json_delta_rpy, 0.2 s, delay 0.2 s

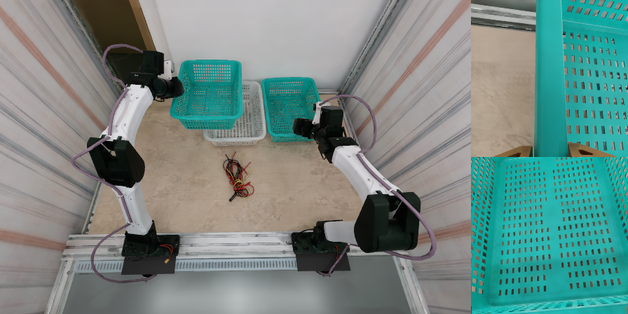R 404 -288 184, 81 4 -59, -5 -99 -13, 72. L 543 221 238, 66 -18 -73, 0 -97 24, 14. Camera -114 -1 851, 49 0 -87, -2 -100 -1

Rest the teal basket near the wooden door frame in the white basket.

{"right": {"position": {"x": 27.9, "y": 9.3, "z": 1.4}, "rotation": {"roll": 1.1, "pitch": 1.4, "yaw": 1.0}, "grip": 0.71}, "left": {"position": {"x": -1.8, "y": -25.2, "z": -2.0}, "rotation": {"roll": 0.2, "pitch": 0.1, "yaw": 0.3}, "grip": 0.00}}
